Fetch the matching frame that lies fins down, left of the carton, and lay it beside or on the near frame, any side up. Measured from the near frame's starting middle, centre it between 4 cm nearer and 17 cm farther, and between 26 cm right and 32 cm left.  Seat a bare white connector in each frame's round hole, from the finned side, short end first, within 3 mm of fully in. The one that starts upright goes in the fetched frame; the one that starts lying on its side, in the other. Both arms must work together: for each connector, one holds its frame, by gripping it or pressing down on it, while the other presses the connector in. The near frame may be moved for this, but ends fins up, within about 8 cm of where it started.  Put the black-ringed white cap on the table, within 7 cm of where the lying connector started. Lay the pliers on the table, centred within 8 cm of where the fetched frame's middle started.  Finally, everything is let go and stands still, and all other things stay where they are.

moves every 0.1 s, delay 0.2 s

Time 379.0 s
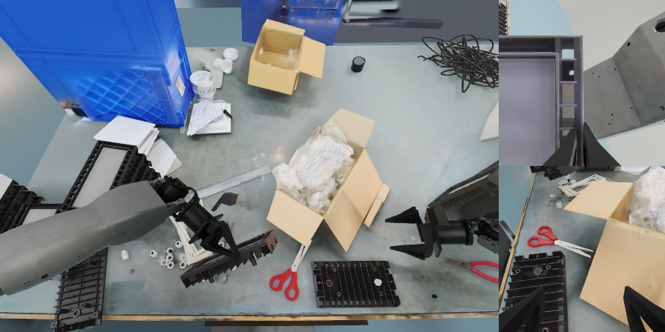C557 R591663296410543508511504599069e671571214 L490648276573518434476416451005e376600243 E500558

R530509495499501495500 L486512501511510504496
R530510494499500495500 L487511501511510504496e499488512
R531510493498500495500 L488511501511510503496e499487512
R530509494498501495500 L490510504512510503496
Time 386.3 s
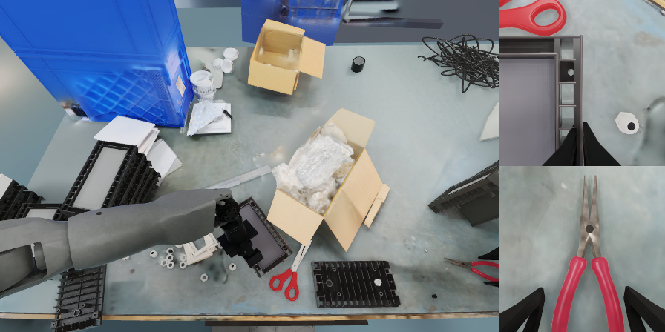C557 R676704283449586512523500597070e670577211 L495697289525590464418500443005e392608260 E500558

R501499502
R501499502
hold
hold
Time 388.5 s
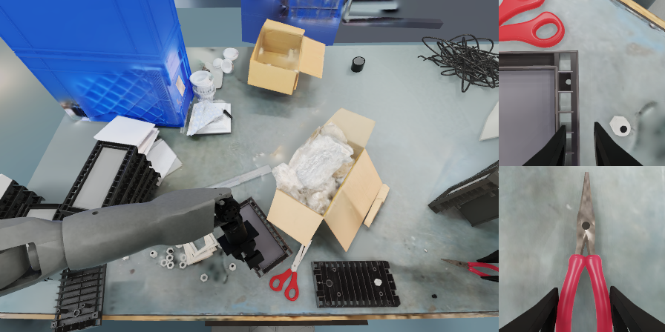C557 R672697284447583514525501597045e671571210 L495689287525589463417500444023e388604259 E500558

R467470512500507508500 L459464488
R469475513501505505500 L463469489
R475478513501504503500 L469473491e476479477
R480480511501503502500 L478478494e484485482
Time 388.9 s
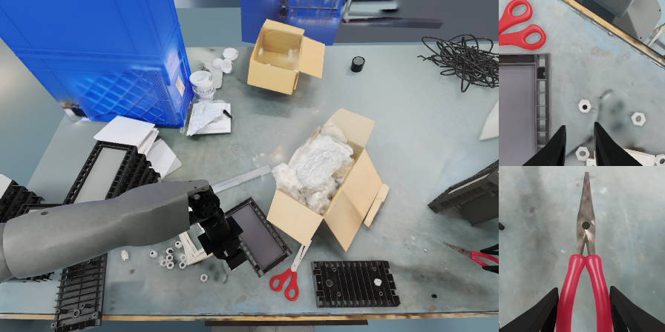C557 R661686289440577521537504593045e673562209 L481674282525590464418500443023e378595253 E500558

R481479512501503502500 L485482494
R481480513501503502500 L490488492
R478481512501503503500 L492491496
R475480515501503503500 L496494499
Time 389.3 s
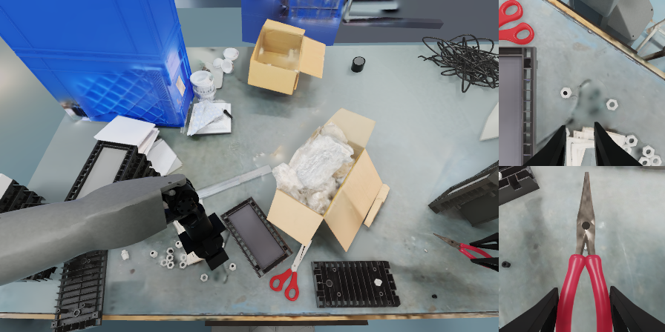C557 R653681291438576522541506591045e674558209 L475667281525590465418501442023e372589247 E500558

R472478517501503502500 L497497499
R470477518502503502500 L499498500
R480482513502502502500
R484485511
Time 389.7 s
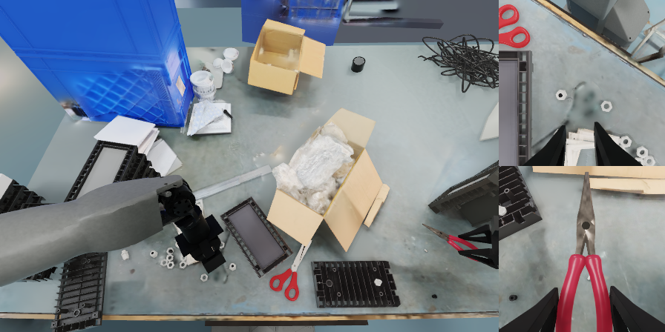C557 R641675296437573525544507589045e674555209 L474666280525590464418500443023e371588246 E500558

R482485511501502501500
R474481515502503502500
R469479518502502502500
R469480518501502502500
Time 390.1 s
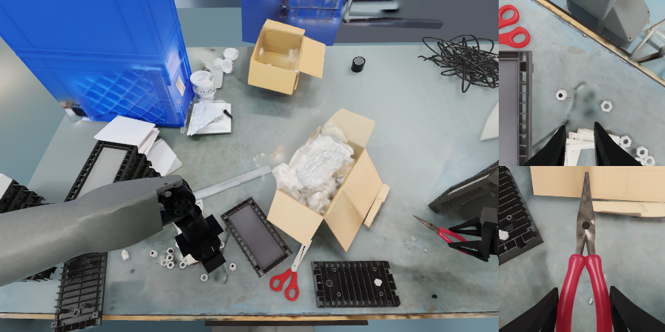C557 R633670300436572527546508588045e674554209 L474666280525590465418500443023e371588246 E500558

R479485513
R481487511
R479487511501502501500
R474485514502502501500
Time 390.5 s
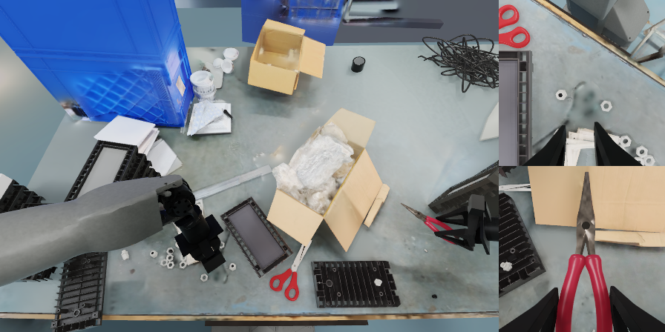C557 R624666304435571528548509588045e674554209 L474666280525590464418500443023e371588246 E500558

R471484515502502502500
R469485516
R467484516501501502500
R464482518502501503500
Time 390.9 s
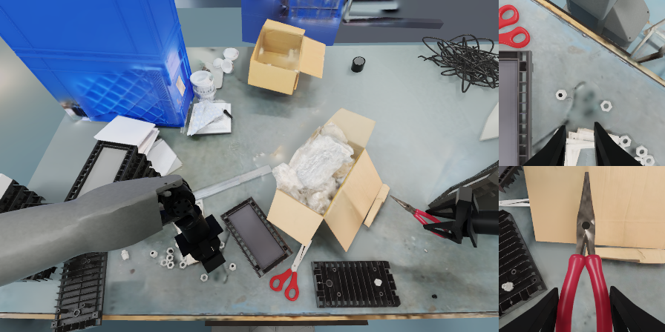C557 R614662308436571530550509586045e674556210 L474666280525590464418500443023e371588246 E500558

R475487513501501502500
R478489511501501502500
R477489512
R473486515501502501500
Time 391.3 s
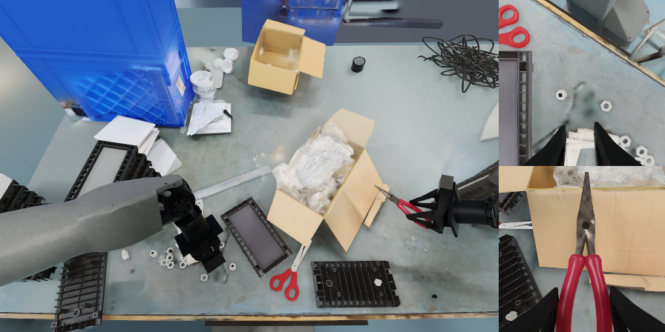C557 R604658313435569531551510586045e673560212 L474666280525590464418500443023e371588246 E500558

R469485516502501502500
R467486515
R465487516501501502500
R463486518e492530507
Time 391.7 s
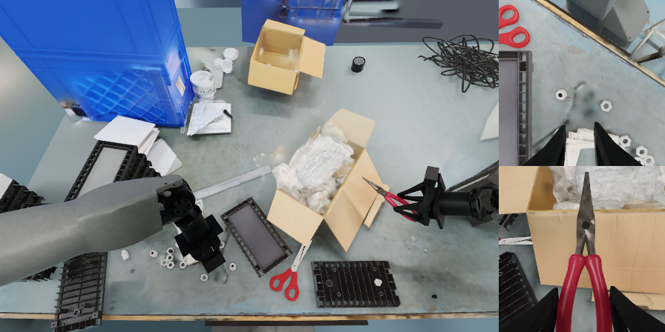C557 R594655317435569532552510585045e672566215 L474666280525590464418500443023e371588246 E500558

R473488513e494523504
R476492510501501502500
R473500503
R467495509
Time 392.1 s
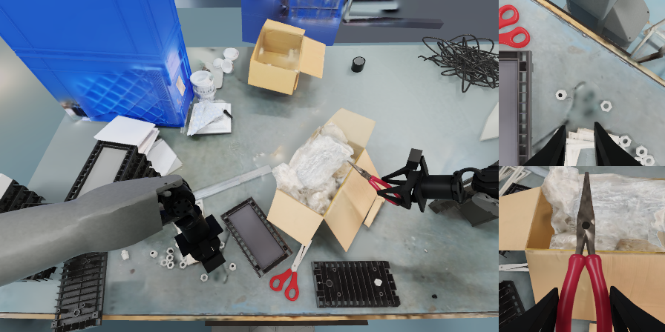C557 R583649324434567535553509584045e670575218 L474666280525590465418500443023e371588246 E500558

R462490514501501502500
R461487519503501502500
R473489513
R473490512
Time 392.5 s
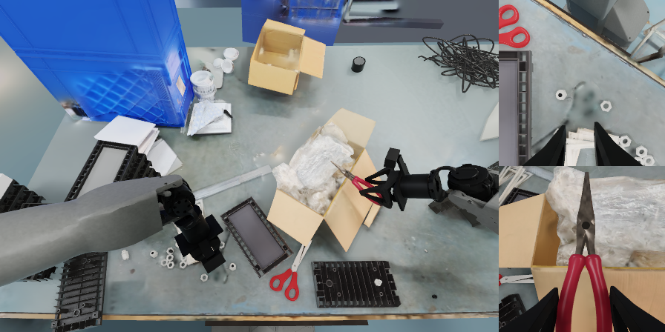C557 R571650327434567534554511583045e666584222 L474666280525590464418500443023e371588246 E500558

R470491514
R466490518501501500500
R470490513e484525513
R472492512e483523513
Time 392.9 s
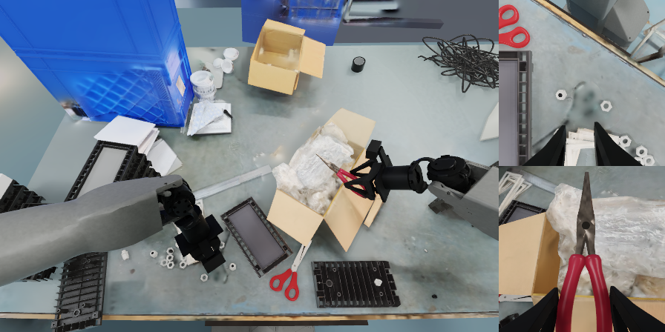C557 R561648332435567535555510583045e661593227 L474666280525590464418500443023e371588246 E500558

R470494514
R465495515
R472491513
R475490511
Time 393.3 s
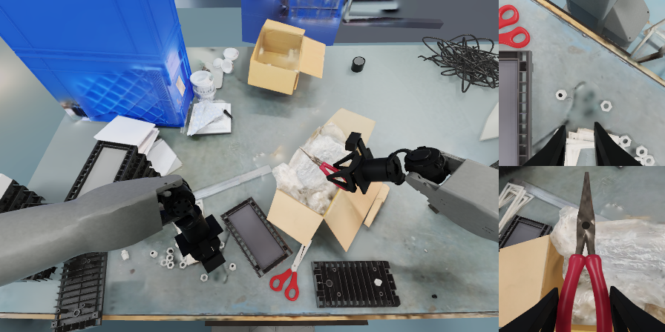C557 R550648336435568535555510583045e654602233 L474666280525590464418500443023e371588246 E500558

R477494512501501500500
R470495516
R462495517
R459495516e475511529
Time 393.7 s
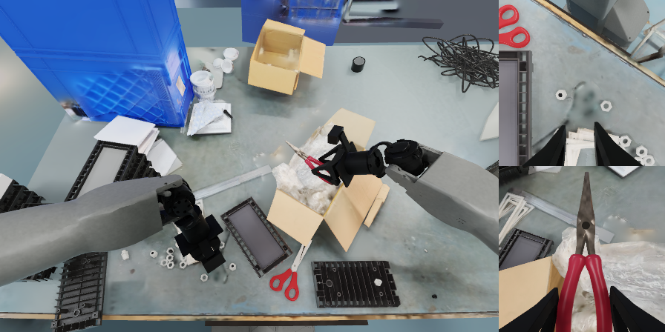C557 R541647341436568536556510582045e647609240 L474666280525590464418500443023e371588246 E500558

R473495512e486502522
R479492514
R480492517
R476497516501501499500
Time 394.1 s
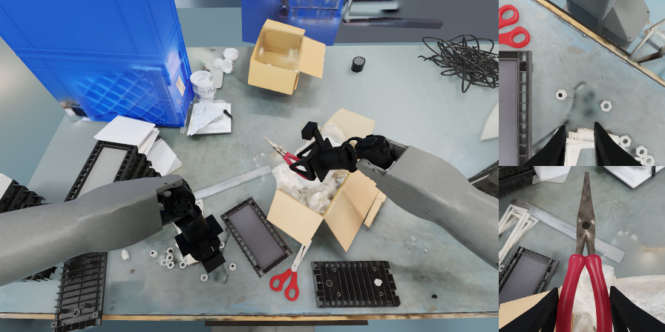C557 R528647344434567534554511583045e638614248 L474666280525590465418500442023e371588246 E500558

R468499512e479503524
R464500512500499500500e478501527
R465498518
R466495523503500500500
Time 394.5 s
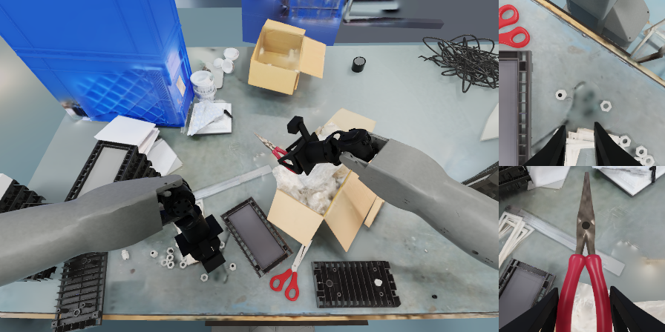C557 R517650348435568533554511583045e631616255 L474666280525590464418500443023e371588246 E500558

R475496514
R477500509500499500500
R476502510e485493521
R472505516500500498500e480492526
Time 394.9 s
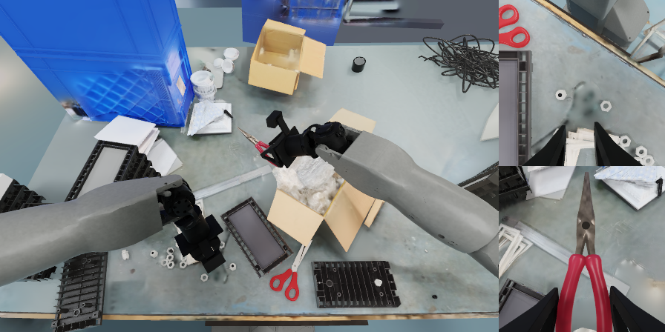C557 R506650354435568534554509584045e622618263 L474666280525590464418500443023e371588246 E500558

R467501519
R463498520502499500500
R473499512
R478504509501499499500e484492517
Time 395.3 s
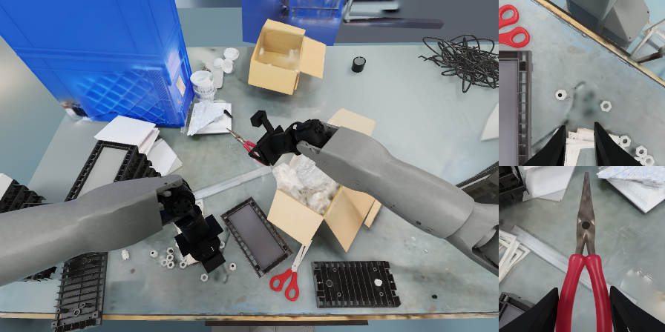C557 R496654360437570534554509583045e614617271 L474666280525590464418500443023e371588246 E500558

R477506510501499499500e483490519
R478506517501499498500
R476502519502499499500
R471504513501498499500
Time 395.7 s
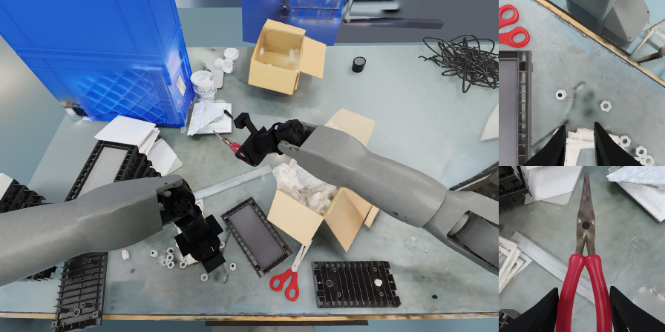C557 R489660363439572532553508584045e605616277 L474666280525590464418500443023e371588246 E500558

R470508510501498499500
R472511510500498498500
R475512511500498498500e474490517
R476511513501498498500e474488517
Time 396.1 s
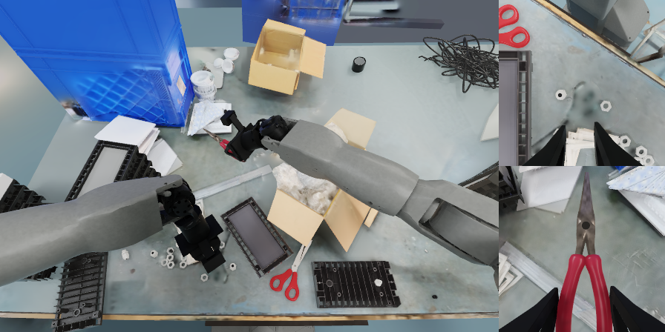C557 R478665367440574530551506586045e595615282 L474666280525590464418500443023e371588246 E500558

R477507516501498498500
R477509515501498498500
R477513511501497497500
R478517508500496496500
